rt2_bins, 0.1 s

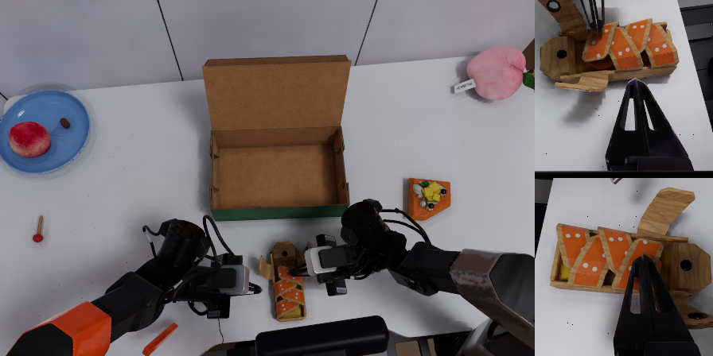R 178 -15 50, -4 83 -56, 100 5 1, 0. L 154 61 64, -13 -80 -59, -99 14 3, 0. Camera 74 50 870, 34 -4 -94, -11 -99 0

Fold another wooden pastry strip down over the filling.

0 128 128 128 128 128 128 255 135 128 123 129 129 130 255
